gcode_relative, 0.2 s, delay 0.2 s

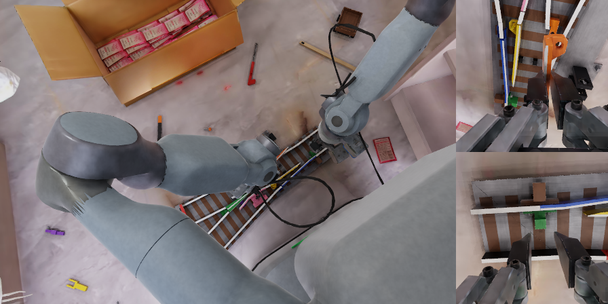R 228 -183 73, 1 0 -100, -6 100 0, 24. L 249 -5 132, 0 -27 -96, 97 23 -6, 6. Camera 151 199 1089, 21 -14 -97, -55 -84 0

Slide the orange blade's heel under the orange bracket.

T1 G91 G1 X0.0 Y0.0 Z0.0 A0.0 B0.0 C0.0 S24.4
T2 G91 G1 X2.0 Y-13.6 Z-13.8 A0.0 B-0.8 C-2.4 S0.0
